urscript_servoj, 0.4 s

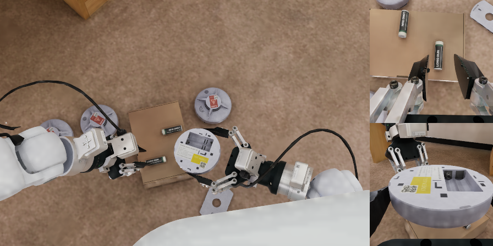R joints -76 65 13 87 10 23 -42, 339 -20 223, 49 85 -17, 87 -50 3, 97. L joints -8 -42 94 -89 -47 0 15, 362 89 131, 6 -58 -82, -99 -11 1, 32. Camera 102 37 1192, 30 -5 -95, -16 -99 0
servoj([-1.3221, 1.1359, 0.2284, 1.5130, 0.1659, 0.4095, -0.7248]) # right
rq_move(4) # right
servoj([-0.1457, -0.7402, 1.6387, -1.5511, -0.8238, -0.0028, 0.2671]) # left
rq_move(172) # left

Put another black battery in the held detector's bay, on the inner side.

servoj([-1.3366, 1.1245, 0.2382, 1.5295, 0.1893, 0.3901, -0.7323]) # right
rq_move(109) # right
servoj([-0.1198, -0.7851, 1.6462, -1.4754, -0.8046, -0.0380, 0.2850]) # left
rq_move(174) # left
